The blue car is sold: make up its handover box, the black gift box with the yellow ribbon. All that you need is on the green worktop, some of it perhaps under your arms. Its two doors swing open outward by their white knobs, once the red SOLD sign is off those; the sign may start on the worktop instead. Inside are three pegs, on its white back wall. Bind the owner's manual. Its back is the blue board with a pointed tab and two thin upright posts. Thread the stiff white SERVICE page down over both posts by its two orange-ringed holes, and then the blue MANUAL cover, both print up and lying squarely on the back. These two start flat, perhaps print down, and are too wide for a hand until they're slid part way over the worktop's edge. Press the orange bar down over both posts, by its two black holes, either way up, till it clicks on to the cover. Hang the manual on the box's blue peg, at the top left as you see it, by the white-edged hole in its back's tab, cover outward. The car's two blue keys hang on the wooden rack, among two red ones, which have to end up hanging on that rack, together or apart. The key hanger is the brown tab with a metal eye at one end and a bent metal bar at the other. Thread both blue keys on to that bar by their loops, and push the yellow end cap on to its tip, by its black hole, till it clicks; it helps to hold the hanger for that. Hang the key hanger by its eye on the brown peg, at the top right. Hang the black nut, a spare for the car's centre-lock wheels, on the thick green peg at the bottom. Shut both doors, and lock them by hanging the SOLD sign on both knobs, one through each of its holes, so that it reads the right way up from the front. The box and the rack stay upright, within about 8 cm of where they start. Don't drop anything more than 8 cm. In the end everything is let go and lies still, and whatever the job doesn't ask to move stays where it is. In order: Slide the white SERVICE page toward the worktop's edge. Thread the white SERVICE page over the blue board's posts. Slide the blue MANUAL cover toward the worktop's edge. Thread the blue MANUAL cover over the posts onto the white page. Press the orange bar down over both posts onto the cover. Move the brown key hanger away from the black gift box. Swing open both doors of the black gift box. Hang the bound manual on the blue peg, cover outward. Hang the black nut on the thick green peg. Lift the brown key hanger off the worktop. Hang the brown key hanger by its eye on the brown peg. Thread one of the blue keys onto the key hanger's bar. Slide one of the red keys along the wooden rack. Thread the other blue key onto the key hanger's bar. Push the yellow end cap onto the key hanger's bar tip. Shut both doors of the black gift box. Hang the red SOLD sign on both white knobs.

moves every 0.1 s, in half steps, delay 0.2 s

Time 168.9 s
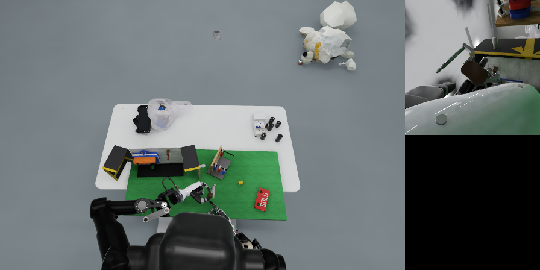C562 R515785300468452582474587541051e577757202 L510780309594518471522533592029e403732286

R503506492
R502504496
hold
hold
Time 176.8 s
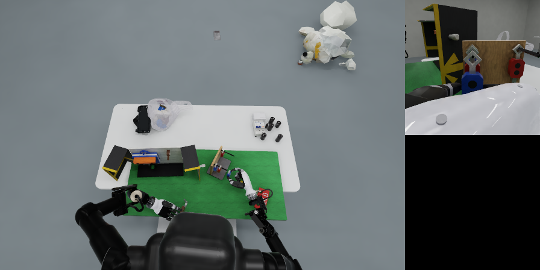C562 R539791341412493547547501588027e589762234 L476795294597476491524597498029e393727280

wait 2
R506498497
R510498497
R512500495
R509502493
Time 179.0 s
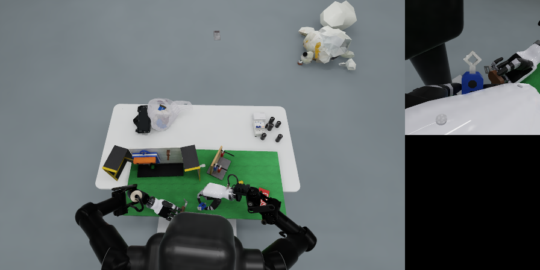C562 R501770296440551438426492566027e599743263 L476795294597476491524597498029e393727280

R437498533553466466490e431434606
R442508540554470462490
R449524548552472460490
R455536551550476461490e410434564
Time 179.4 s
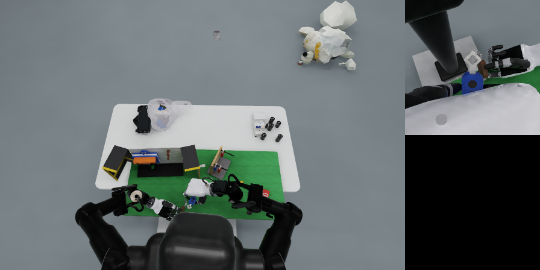C562 R487769303475586456408494539027e583733286 L476795294597476491524597498029e393727280

R471548549540484464490e424438546
R485550552537488468490
R493532531520494482490
R495510507505498493490
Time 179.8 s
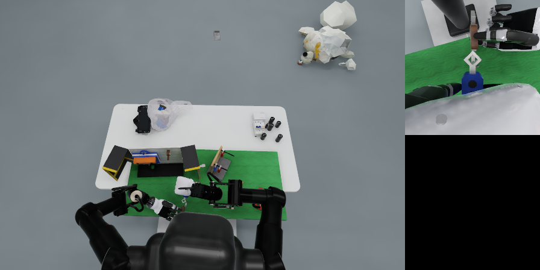C562 R482779314503598483404508527027e569724296 L476795294597476491524597498029e393727280

hold
hold
hold
hold
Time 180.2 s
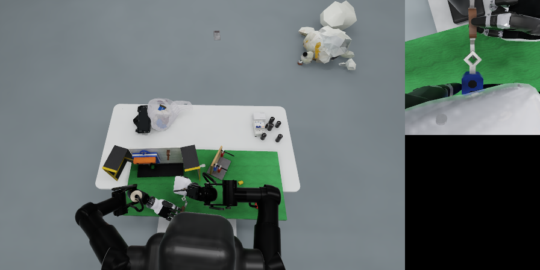C562 R481780314506599485404510527027e566722297 L476795294597476491524597498029e393727280

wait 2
R496506502498494502490
R494512503494488505490
R500516504496492502490
R505516506
R502516502e498490502
R502516500e498488502
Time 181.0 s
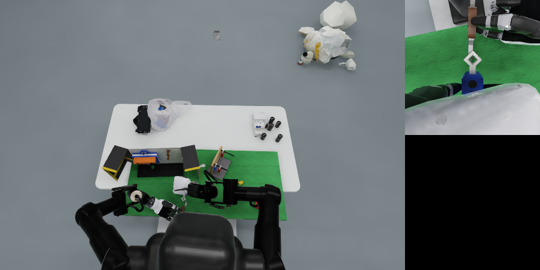C562 R480782315505599484403509521027e566721297 L476795294597476491524597498029e393727280

R504514502
R504514502
R504516502
R504516500
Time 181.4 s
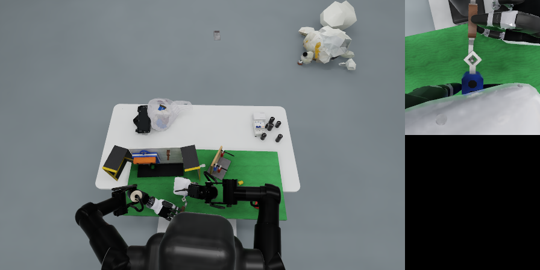C562 R481785315505598484403509521027e566721297 L476795294597476491524597498029e393727280

R502518500
R502516500
R502510498
R500510498
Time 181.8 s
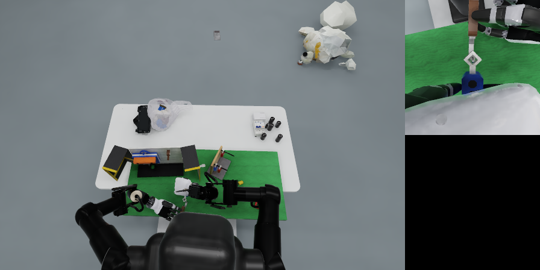C562 R481789315506598483403509521027e566722297 L476795294597476491524597498029e393727280

R500514500
R500512498
R500504498
hold
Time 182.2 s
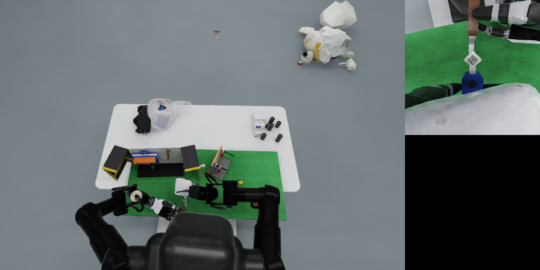C562 R481791315506598483403509521027e566723297 L476795294597476491524597498029e393727280

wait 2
R502514500
R502524500
R504526498
R502514498
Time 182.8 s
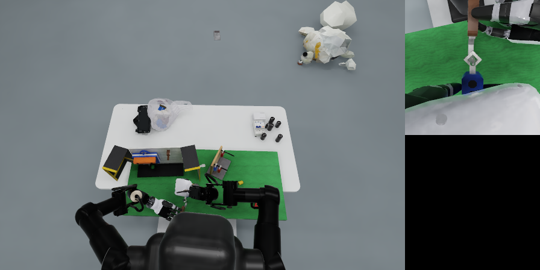C562 R482793315505598484403509521027e566724296 L476795294597476491524597498029e393727280

R502512500
R502514500
R502518498
R502516498
